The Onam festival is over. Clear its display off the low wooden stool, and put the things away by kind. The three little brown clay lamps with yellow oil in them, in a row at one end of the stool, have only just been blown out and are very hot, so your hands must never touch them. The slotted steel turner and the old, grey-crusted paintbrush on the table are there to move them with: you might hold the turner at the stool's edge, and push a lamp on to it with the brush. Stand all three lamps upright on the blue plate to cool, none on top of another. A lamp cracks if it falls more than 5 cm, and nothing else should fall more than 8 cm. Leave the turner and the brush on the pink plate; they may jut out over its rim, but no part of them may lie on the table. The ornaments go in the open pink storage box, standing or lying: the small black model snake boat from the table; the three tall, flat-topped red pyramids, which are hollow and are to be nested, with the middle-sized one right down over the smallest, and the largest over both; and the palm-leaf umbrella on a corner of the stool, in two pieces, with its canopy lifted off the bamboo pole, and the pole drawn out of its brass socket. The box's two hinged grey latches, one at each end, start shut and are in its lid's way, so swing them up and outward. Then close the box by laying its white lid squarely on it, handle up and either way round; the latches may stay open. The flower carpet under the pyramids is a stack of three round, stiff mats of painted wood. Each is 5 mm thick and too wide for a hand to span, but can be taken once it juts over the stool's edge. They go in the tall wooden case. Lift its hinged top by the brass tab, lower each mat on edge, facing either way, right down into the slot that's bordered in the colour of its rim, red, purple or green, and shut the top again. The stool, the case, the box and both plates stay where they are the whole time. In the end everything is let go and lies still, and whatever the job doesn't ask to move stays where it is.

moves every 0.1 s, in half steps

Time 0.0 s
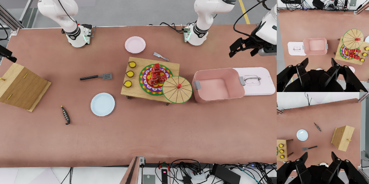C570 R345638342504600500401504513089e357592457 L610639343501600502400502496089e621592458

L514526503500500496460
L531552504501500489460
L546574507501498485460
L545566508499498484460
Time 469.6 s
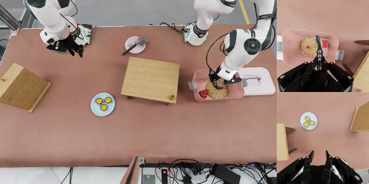C570 R402681379500600500402500519049e335595477 L618713348503600502402503482024e623593453

L556558507495496506490
L534556508496498507490
L515574505496500507490
L505586503496502507490
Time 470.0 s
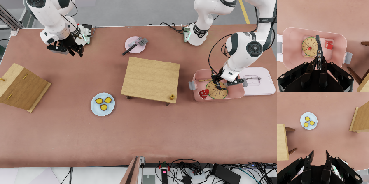C570 R402681379500600500402500519049e335595477 L624720348503600502402503481024e624593451

L499584502496500507490
L500592504496500507490
L499592502498498508490
L499592502496498509490
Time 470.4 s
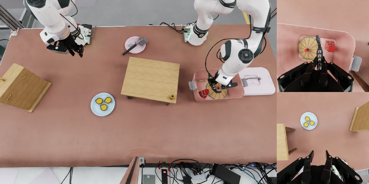C570 R402681379500600500402500519049e335595477 L624734348503600502402503482024e622596442

L499590502496498509490
L501588503496498507490
L502584505496498507490
L500560504496498507490
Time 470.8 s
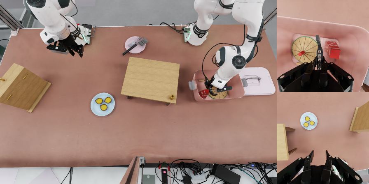C570 R402681379500600500402500519049e335595477 L624746348503600502402503482024e620599434

L500554504496498507490
L501546503496498507490
L502538501496498507490
L502536501495498506490
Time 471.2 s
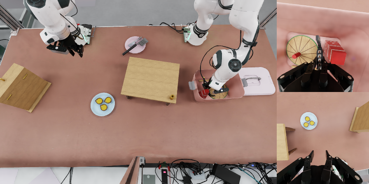C570 R402681379500600500402500519049e335595477 L623753349502600502402503482024e619602428

L503532499495498506490
L504528497495498506490
L504518500496498507490
L507516499496496507490
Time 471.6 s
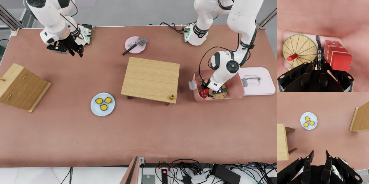C570 R402681379500600500402500519049e335595477 L623757349502600502402502482024e618604426

L506516496495496506490
L506518496496496505490
L505520498496498505490
L505516498496498505490
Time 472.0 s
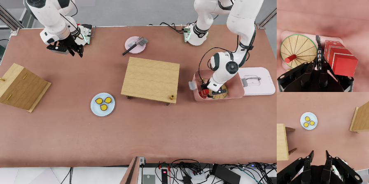C570 R402681379500600500402500519049e335595477 L623760349502600502402502482024e618605424

L505510498496498505490
L505504498495496506490
L505500498495496506490
L505500498495496506490
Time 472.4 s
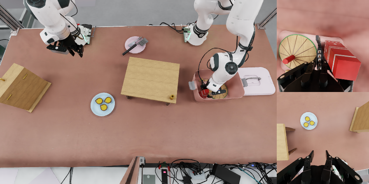C570 R402681379500600500402500519049e335595477 L623760349502600502402502482024e618606423

L507500499496498505490
L506500501
L505502504
L501502507
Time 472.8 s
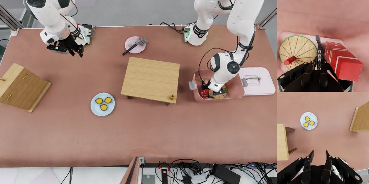C570 R402681379500600500402500519049e335595477 L624760348500600500402500481024e619606423

L498502508
L497500505
L498498504
hold
hold
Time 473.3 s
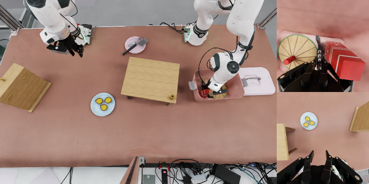C570 R402681379500600500402500519049e335595477 L624761348500600500402500481024e619606423

L499498502500500500514
L499498502500500500511
L499498502500500500511
L501498503500500500506
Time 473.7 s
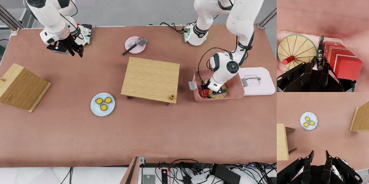C570 R402681379500600500402500519049e335595477 L623761348500600500402500482035e619606423

L505498503
L505498503
L505498503
L505498503
L505498503
L505498503
L504498502
L504498502
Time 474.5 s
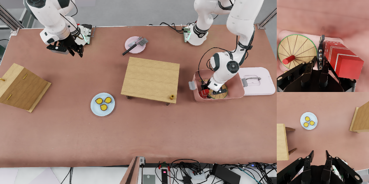C570 R402681379500600500402500519049e335595477 L624761349500600500402500481035e619605423

hold
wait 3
L500466500
L500434500
L498402499
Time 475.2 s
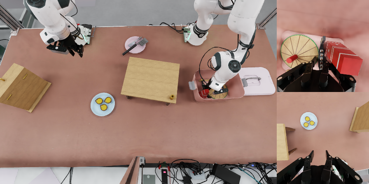C570 R402681379500600500402500519049e335595477 L625758349499600500402499480035e619604426

L493380501
L490372502
L491372505
L493374505
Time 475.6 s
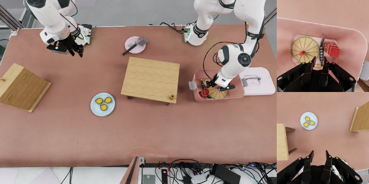C570 R402681379500600500402500519049e335595477 L624740348497600499402497481035e622597438

L495376506
L504374506501496494500
L512368503501494494500
L540390504501482494500
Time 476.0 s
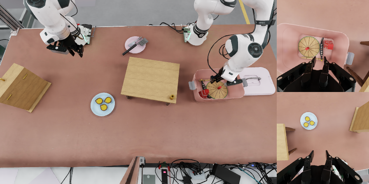C570 R402681379500600500402500519049e335595477 L624723350496600500402496479035e624593451

L567414504502474492500
L565448503502476492500
L578474505503472490500
L586488506503468490500
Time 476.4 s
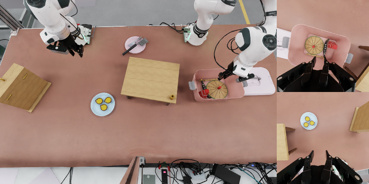C570 R402681379500600500402500519049e335595477 L633715352496600499406495467035e627592458

L588494507503466490500
L595494511504464491500
L599494512504462491500
L595492511503462490500
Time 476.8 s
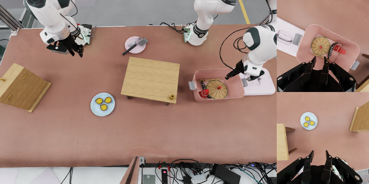C570 R402681379500600500402500519049e335595477 L646716354496600499413496451035e628592458

L599492512503462490500
L599492511503462490500
L596492509503464490500
L599492506503462490500
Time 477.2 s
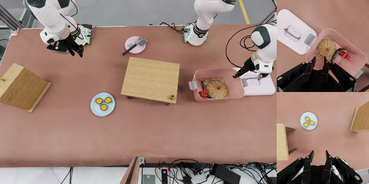C570 R402681379500600500402500519049e335595477 L658716357496600499422496437035e630592459

L602492505504460491500
L599492502504462491500
L605494500504462491500
L607496499504462491500
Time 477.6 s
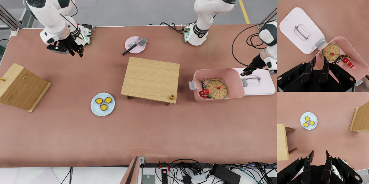C570 R402681379500600500402500519049e335595477 L672716361496600497437495422035e632593459

L604500497506462492500
L605508495506460492500
L605516494506458492500
L596520491507462495500
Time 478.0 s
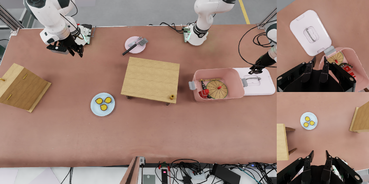C570 R402681379500600500402500519049e335595477 L686716365497600498453497412035e633593457

L595530488505460494500
L596538487504458495500
L588540483504462495500
L590548484504460495500
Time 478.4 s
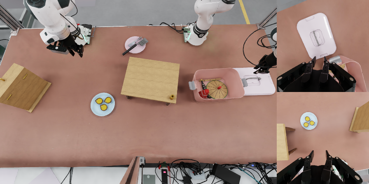C570 R402681379500600500402500519049e335595477 L697721367497600499470498405035e635595451

L588550483503460495500
L584550483503462495500
L565538481503472495500
L557534479504476495500
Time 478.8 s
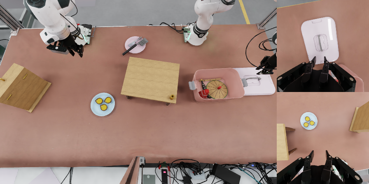C570 R402681379500600500402500519049e335595477 L705727369498600498484498401035e638597444

L552530476504478495500
L549528477503480495500
L548526479503482495500
L544524479503484495500
